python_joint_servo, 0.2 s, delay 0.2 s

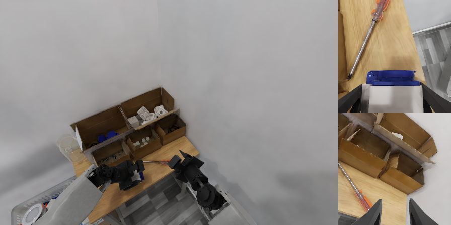R joints 10 -19 34 116 26 -29 6, 479 22 211, 84 42 -35, 55 -64 54, 33. L joints -7 43 -21 -104 -10 25 45, 453 210 74, 33 -48 -81, -92 -35 -17, 64. Torso joints -205. Base. Camera 158 57 836, 67 1 -75, 1 -100 0
right.servo_j([0.170, -0.334, 0.588, 2.018, 0.447, -0.505, 0.111])
right.gripper.move(0.033)
left.servo_j([-0.127, 0.744, -0.369, -1.815, -0.170, 0.437, 0.790])
left.gripper.move(0.064)
torso.move(-0.205)
base.move(0.000, 0.000, 0.000)

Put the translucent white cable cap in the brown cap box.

left.servo_j([-0.189, 0.772, -0.392, -1.913, -0.347, 0.410, 0.593])
left.gripper.move(0.024)
